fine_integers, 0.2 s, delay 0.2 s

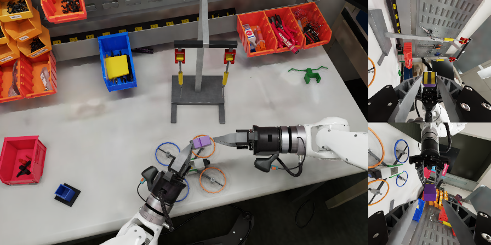R 399 -78 193, 28 94 -17, -25 24 94, 49. L 392 -4 172, 66 -66 35, -24 25 94, 30. Camera 85 87 916, 46 -10 -88, -22 -98 0
39879,-7763,19273,-186,21465,17296,4917,39211,-409,17167,11469,4797,6798,2955

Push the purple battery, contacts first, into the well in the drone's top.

40188,-6329,18933,-205,21538,17215,5014,39218,-409,17190,11468,4793,6800,0
